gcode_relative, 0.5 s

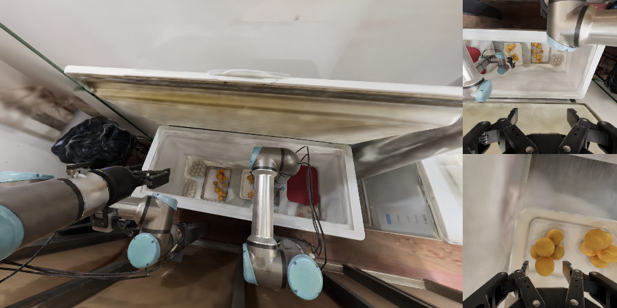R 487 -131 126, 2 12 -99, -99 -16 -4, 64. L 263 201 1045, 49 -2 -87, 4 100 0, 87. Camera 172 -72 1448, 36 11 -92, 11 -99 -8

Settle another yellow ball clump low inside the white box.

T1 G91 G1 X-0.3 Y3.5 Z-36.0 A-1.5 B-0.5 C-1.0 S63.3
